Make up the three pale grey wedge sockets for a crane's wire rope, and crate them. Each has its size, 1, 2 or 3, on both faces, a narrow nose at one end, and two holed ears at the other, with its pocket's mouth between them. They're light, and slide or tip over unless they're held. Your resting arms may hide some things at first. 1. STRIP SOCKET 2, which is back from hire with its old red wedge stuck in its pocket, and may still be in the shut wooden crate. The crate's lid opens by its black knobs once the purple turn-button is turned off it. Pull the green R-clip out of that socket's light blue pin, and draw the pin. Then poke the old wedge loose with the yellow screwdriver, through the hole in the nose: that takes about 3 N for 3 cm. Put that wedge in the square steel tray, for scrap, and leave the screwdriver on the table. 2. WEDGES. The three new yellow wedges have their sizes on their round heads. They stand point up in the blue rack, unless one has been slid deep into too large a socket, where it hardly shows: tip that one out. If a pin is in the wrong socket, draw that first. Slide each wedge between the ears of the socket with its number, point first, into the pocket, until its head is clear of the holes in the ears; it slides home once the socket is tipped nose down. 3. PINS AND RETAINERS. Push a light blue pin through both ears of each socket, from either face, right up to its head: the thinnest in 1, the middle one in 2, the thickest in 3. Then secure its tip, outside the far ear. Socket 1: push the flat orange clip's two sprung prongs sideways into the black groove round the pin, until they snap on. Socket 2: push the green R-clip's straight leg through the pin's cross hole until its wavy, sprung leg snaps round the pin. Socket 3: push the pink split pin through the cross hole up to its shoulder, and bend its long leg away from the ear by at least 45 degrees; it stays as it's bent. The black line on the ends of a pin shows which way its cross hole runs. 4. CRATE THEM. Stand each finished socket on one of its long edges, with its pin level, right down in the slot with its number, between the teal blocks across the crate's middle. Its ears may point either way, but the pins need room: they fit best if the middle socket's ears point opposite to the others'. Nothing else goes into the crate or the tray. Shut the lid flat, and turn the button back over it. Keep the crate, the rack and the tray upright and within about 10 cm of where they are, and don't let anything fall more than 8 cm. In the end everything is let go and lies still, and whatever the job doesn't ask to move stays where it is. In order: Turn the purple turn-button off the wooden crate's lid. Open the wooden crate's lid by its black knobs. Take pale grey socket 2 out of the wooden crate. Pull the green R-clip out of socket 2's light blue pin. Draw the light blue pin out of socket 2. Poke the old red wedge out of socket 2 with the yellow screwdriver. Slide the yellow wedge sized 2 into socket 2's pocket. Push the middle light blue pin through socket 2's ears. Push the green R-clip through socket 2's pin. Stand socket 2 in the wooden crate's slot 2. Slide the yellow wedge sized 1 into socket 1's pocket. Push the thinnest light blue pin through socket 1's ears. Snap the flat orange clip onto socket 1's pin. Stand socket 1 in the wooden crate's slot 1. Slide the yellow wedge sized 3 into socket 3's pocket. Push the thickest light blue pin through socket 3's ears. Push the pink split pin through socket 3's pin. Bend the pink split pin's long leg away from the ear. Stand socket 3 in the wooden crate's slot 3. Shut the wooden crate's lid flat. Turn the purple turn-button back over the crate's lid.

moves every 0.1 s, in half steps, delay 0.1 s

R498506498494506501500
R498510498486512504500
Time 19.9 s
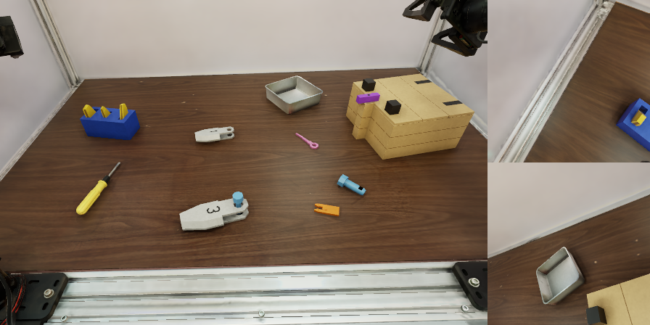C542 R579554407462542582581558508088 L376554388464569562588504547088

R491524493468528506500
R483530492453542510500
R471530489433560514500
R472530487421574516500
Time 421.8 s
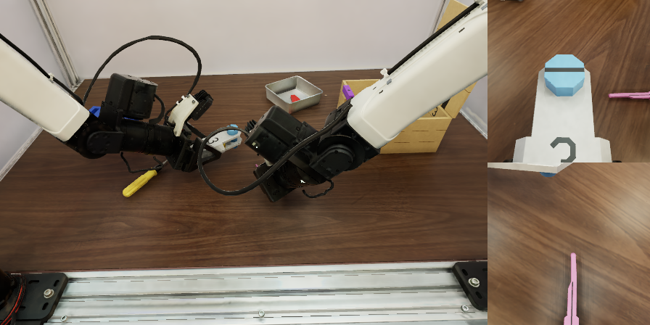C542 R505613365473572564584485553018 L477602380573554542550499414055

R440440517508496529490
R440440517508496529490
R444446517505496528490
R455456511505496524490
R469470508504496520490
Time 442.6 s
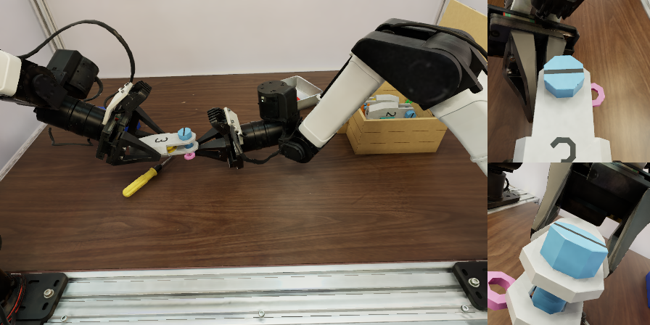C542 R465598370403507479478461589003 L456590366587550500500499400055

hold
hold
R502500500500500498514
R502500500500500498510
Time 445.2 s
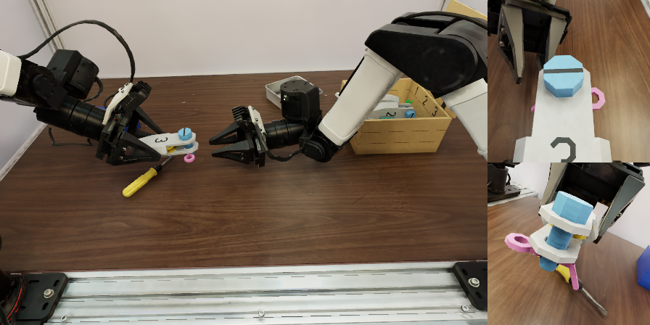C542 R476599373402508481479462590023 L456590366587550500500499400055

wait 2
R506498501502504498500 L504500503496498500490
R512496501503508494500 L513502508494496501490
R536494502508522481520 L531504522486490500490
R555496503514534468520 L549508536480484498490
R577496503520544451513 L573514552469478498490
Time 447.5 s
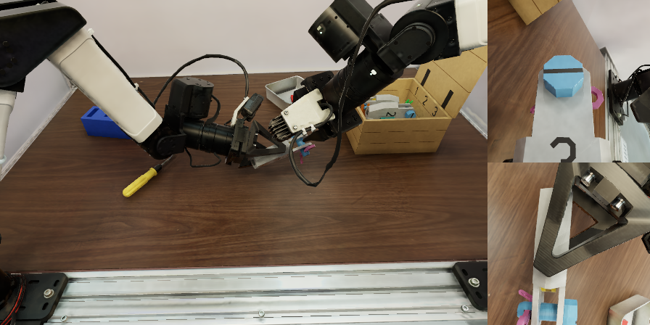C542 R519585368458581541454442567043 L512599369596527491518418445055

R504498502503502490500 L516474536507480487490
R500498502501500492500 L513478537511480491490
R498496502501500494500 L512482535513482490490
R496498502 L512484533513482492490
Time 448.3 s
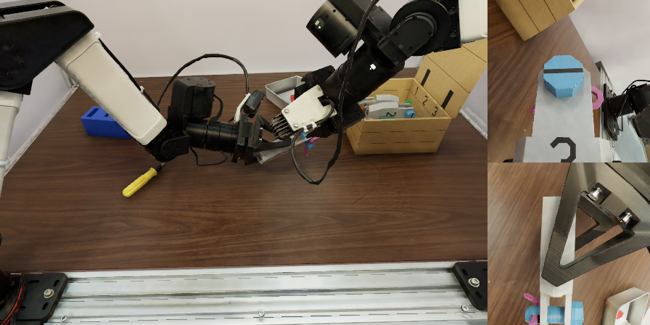C542 R520583368462582543452443566043 L514597372597523497518417447055

R498510500 L501494510504494498490
R498504500 L500498504
hold
L500504498
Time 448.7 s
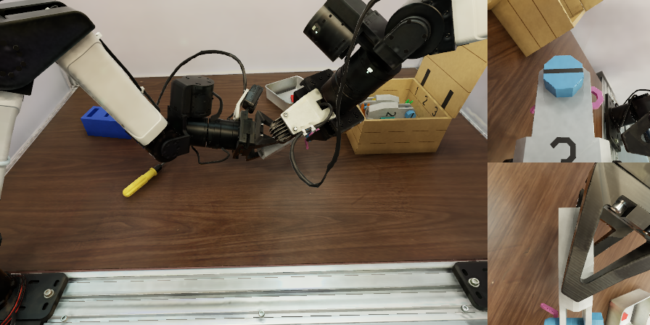C542 R521585368463583542451444567043 L514595374598521502519418445055

L500504496
L500504498
L500504498
L500502498
L500502498
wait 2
R498504504502502498500
R497510508502504498500
R494522515505506493500
R490534521507510489500
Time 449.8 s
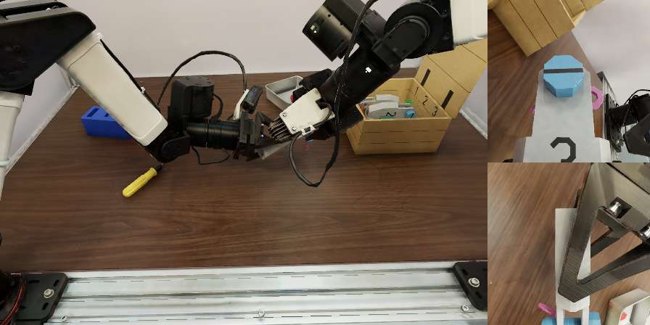C542 R520585368464583542451444567043 L514596374598521502519418446055

R485540528509510489500
R482538534511512493500
R484530536510510499500
R486524534508510501500
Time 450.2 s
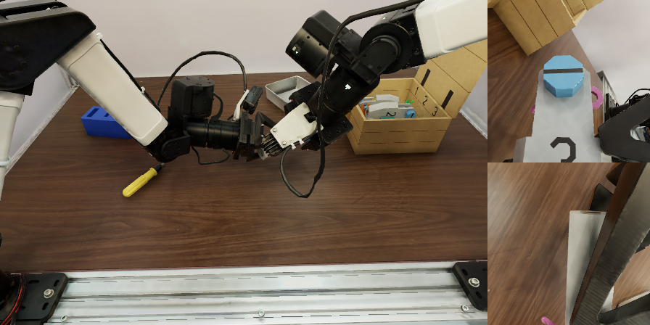C542 R519592371471585544447447567043 L514596374598522501519418446055

R489514527506508503500
R493508523507506505500
R494500519505506505500
R498498516505506505500
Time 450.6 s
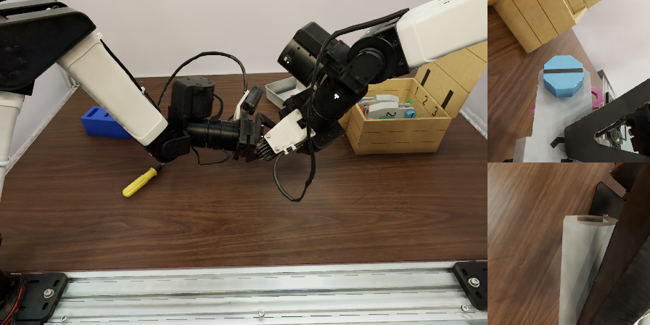C542 R517595373472584546448446566043 L514596373598522501519418446055

R502500514502506504500
R502502514502506502500
R503502512502506502500
R503502512502506502500
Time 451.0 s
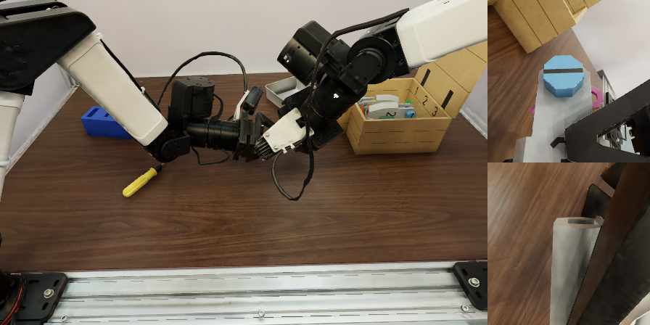C542 R517595373471584546448446566043 L514596373598522501519418446055

R503500510502506502500
R501500508
R502502504
R502502504
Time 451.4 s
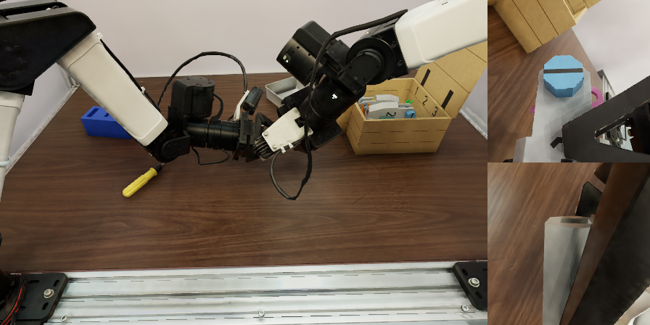C542 R516595374471583548449445566043 L514596373598522501519418446055

hold
hold
R502500500500500500460
R502502500500500500460
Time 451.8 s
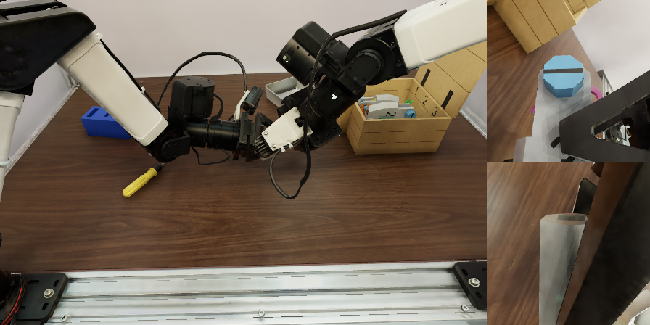C542 R517595375472583548450444566035 L514596373598522501519418446055

R500500498500500500473
R500500500500498500475
R500500500500498500475
R500500498500498500475
L500498500502500500514
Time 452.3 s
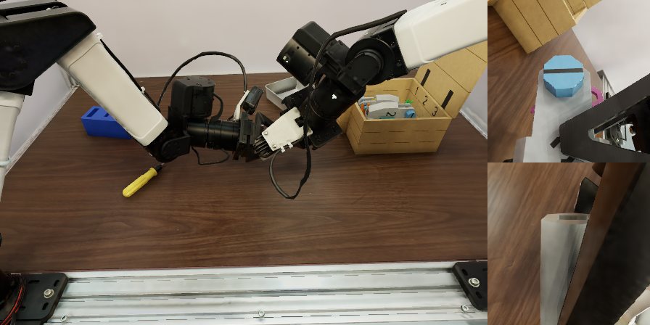C542 R517595374472583548450445567026 L514596373598522501519418446055

L500498500502500500508
L500500500502500500507
hold
R498500496 L498504498
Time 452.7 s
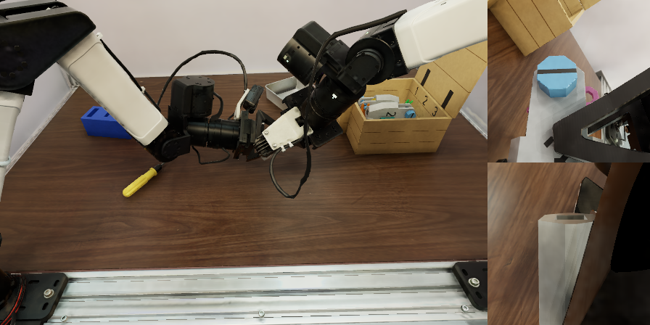C542 R517595375472583548450444567025 L515595374598521501518418445062

R498500496 L498506498
L498506500
L492504501
L486504504
L466500502
L447496498
R502500500500502500490 L425492495
R506498503500506500490 L409488497
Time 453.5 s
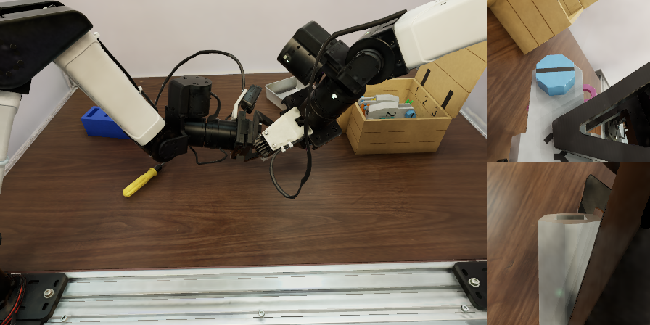C542 R516595375471583547450445567025 L512595373598521501518418445062

R523494509495520505490 L421492495
R538490516491534509490 L439506491495502507500
R557478523484556520490 L460524487491502509500
R574466531479574529490 L472538483489502511500
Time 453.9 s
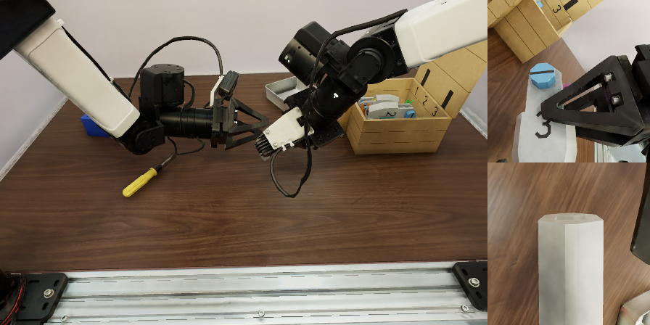C542 R519596375473584546454447571025 L503588375599517502515420441062

R582448532477590539490 L476544485487502512500
R582434532477600545490 L476542489487500512500
R574424529478606551490 L479540490487500512500
R564420531478610553490 L479540490487498512500
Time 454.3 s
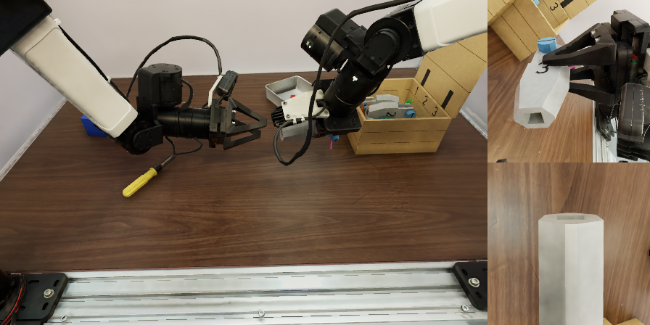C542 R532594380482587545493453588025 L503588374599517501514421441062

R552412532479612557490 L481536492487498512500
R545406535483612558490 L485528496489498509500
R540404533483614560490 L492516499493500507500
R540406529483616560490 L498506498
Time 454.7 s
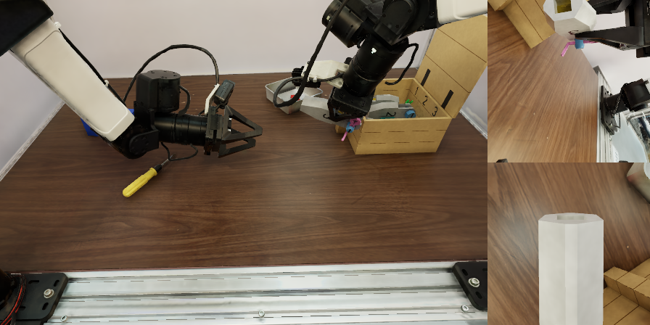C542 R541587385487589543546467582025 L500592373598521501518419445062

R540410527481620561490
R538414528479624561490
R537424526477626559490 L502496500
R535436526474628555490 L502496500
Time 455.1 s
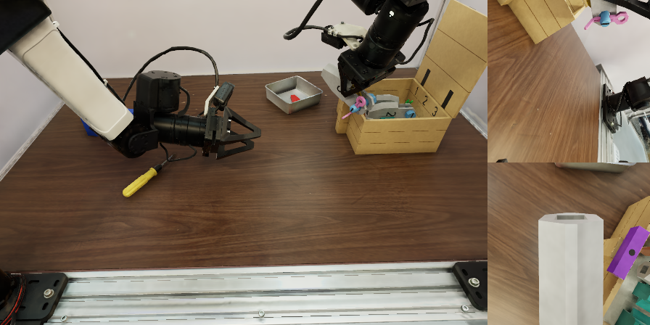C542 R547577390488590542588491546025 L500593373597522501519418446062

R533458524472626552490
R535476522467624546490
R534486516469616540490
R536488514470610536490
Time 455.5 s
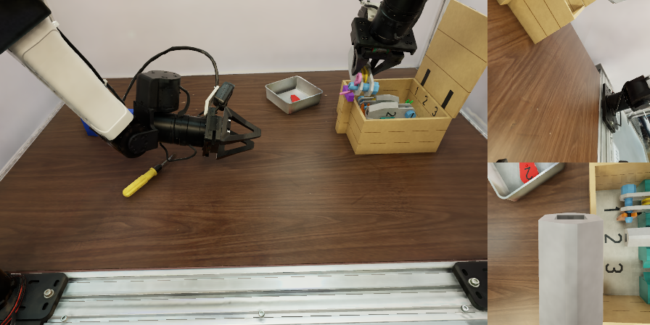C542 R552572395490592537598515491025 L500593373597522501519418446062

R533490510473602529490
R535494506475596527490
R536502502474592521490
R538508499472592517490
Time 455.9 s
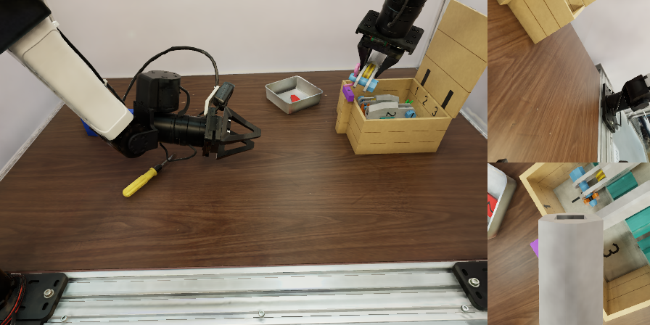C542 R557573398492596528581523445025 L500593373597522500519418446062

R542514497469592514490
R546516494469592512490
R551522486469594508490
R554524477466594504490
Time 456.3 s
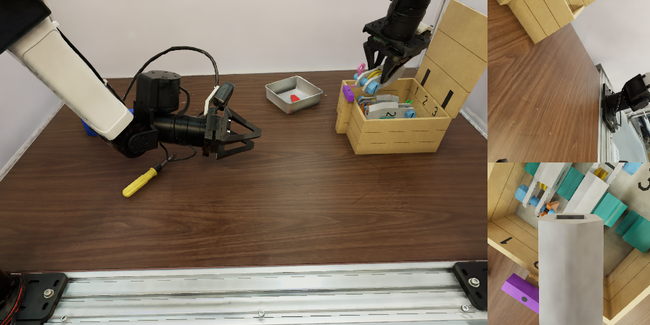C542 R563577399496598518550517415025 L500593373597522500519418446062

R549522476468584502490
R545518476470574500490
R534510478476554499490
R523500477482540498490
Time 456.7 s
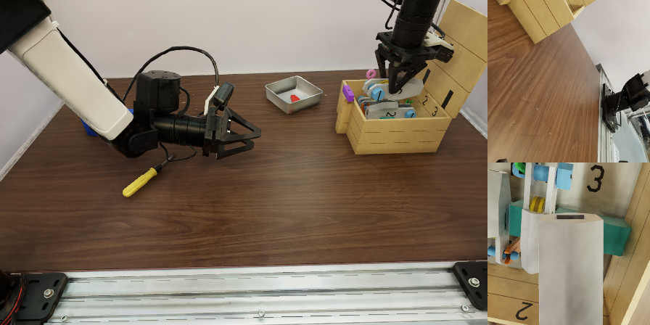C542 R570583399498600506515506401025 L500593373597522500519418446062

R513492478488524497490
R508488479490516499490
R506486481492512497490
R506486481492508497490
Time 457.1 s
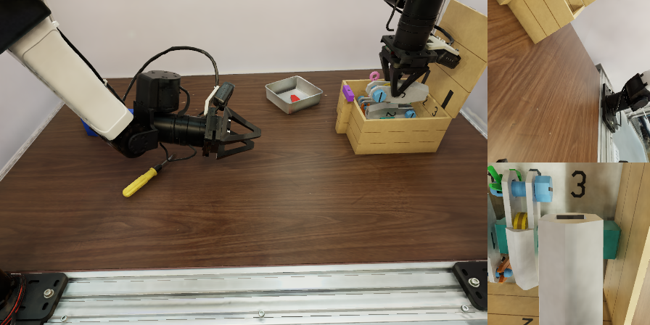C542 R571584399498600503505503400025 L500593373597522500519418446062

R508486481492508497490
R508486481492506497490
R508488483492506497490
R506494485494504497490
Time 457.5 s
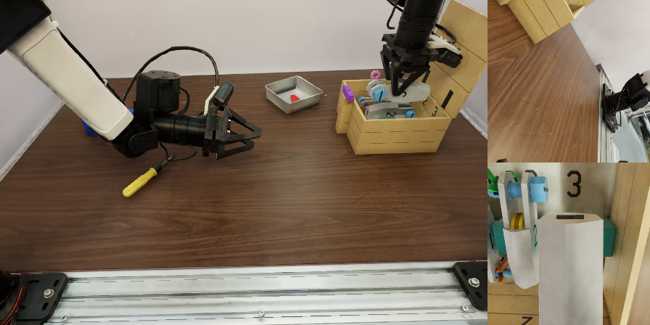C542 R572583398499600502502502400025 L500593373597522500519418446062

R505498489494502499490
R505502493
R504502498
hold
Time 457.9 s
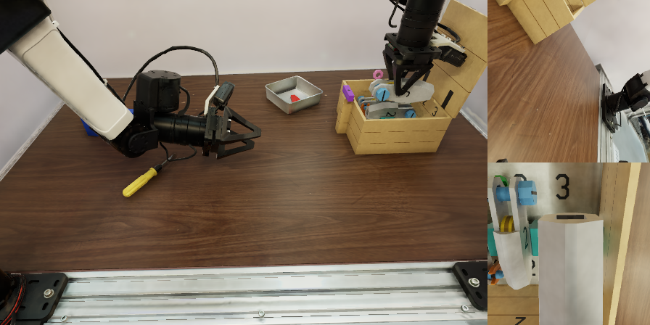C542 R572582396499600499501499400025 L500593373597522501519418446062

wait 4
R498510502502498498490
R496522502502498496490
R496546502503500490490
R500568504502500486490
R502586502500500482490
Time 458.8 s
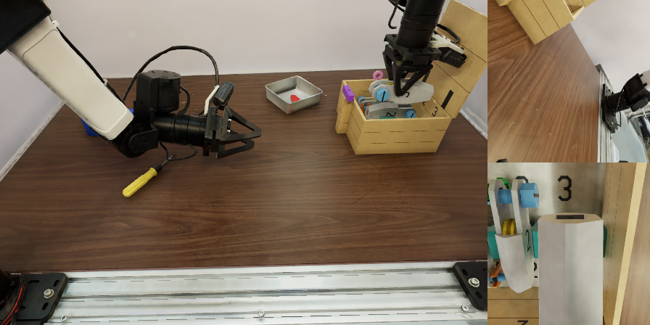C542 R573584397500600500500500400025 L500593373597522501519418446062

R500588504502500482490
R497574510504500485490
R500562514505500487490
R500550514505500491490
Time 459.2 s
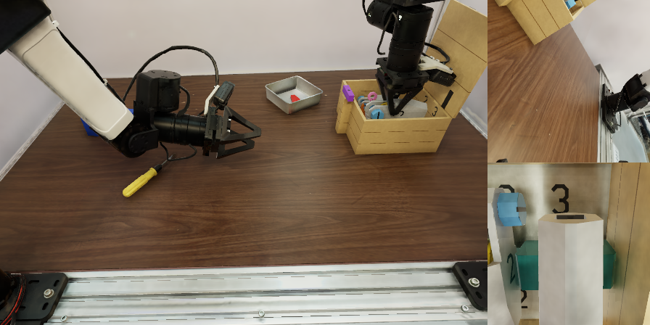C542 R573595397506600498500498400025 L500593373598522501519418446062

R501548510505500491490
R502544500503500494490
R502538496501500494490
R501528494501498494490
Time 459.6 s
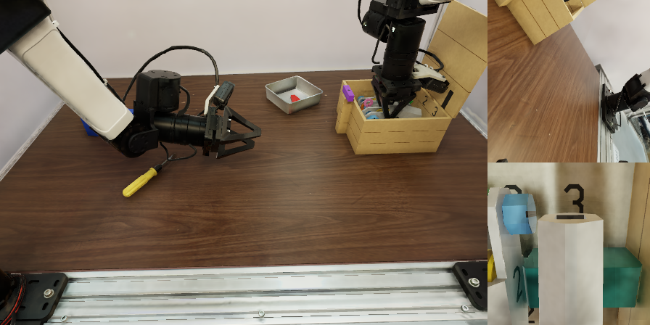C542 R573600399507600500500500400025 L500593373598522501519418446062

R501522494499498494490
R501522494499498494490
R501520494499498494490
R501520494499498494490
R501520494499498494490
R501518494
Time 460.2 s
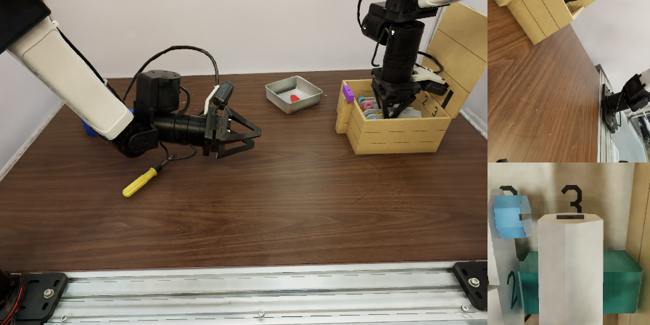C542 R573601399508600499500499400025 L500593373598522501519418446062

R500512498
hold
hold
hold
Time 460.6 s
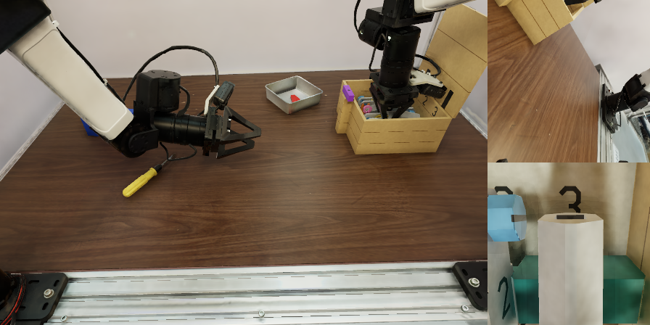C542 R573603398510599499501499400025 L500593373598522501519418446062

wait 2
R502502498500500500514
R502502498500500500510
R502502498500500500509
R500498496
R500496498
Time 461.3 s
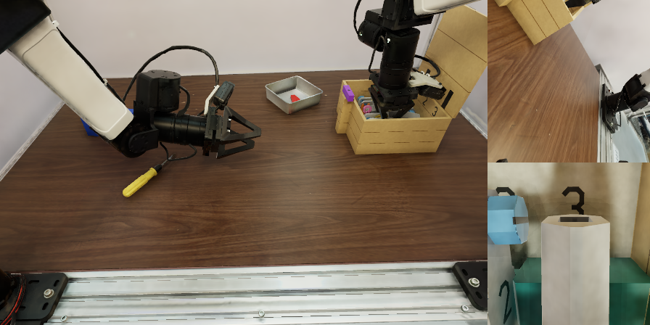C542 R573604399510599501501501400035 L500593373598522501519418446062

R500496498
R500492498
R500488498
R498470498
R496454497
R492436497
R490422501
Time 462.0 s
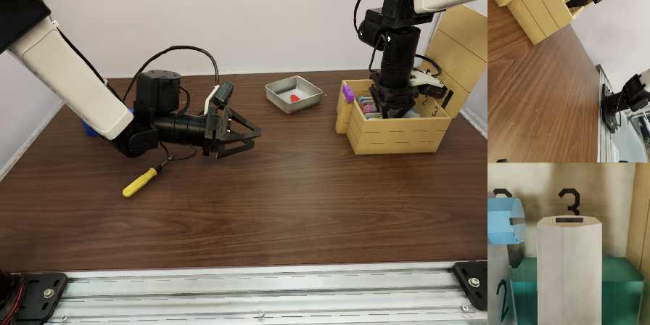C542 R573602398511599499501499400035 L500593373598522501519418446062

R490430499
R491442495
R495458491
R495468493
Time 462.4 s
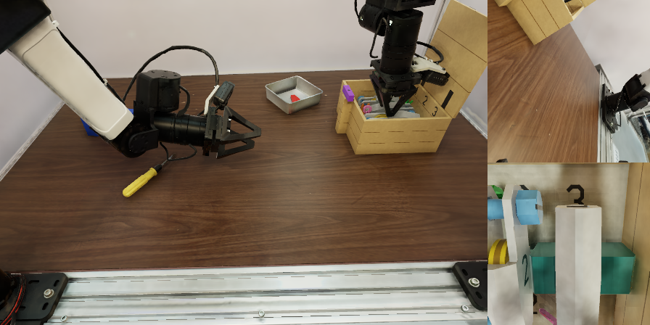C542 R572596399511599500501500400035 L500593373598522501519418446062

R496470497
R494472501
R494472501
R494472503
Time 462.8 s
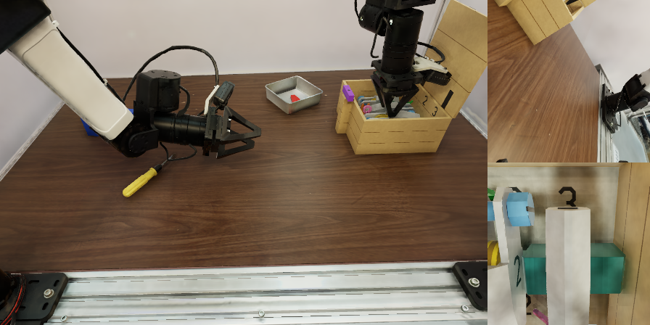C542 R572596398511599498501498400035 L500593373598522501519418446062

R494474503
R496478500
R498484498
R498492498
